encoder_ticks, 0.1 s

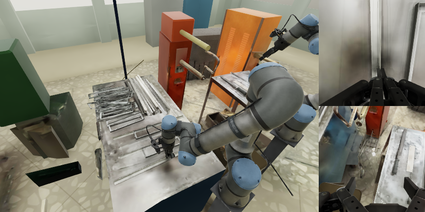R joints -72 -54 -112 -76 83 15, 376 -382 425, 49 2 -87, 1 -100 -1, 87. L joints -48 -93 -138 -40 90 -38, 361 479 25, 0 0 -100, 98 -18 0, 2. Camera -47 847 894, 61 -46 -65, -60 -80 0
1230,1432,779,1182,2989,2217,87,1507,995,482,1592,3073,1613,2

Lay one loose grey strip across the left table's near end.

1230,1432,779,1182,2989,2217,87,1507,995,482,1592,3073,1613,12
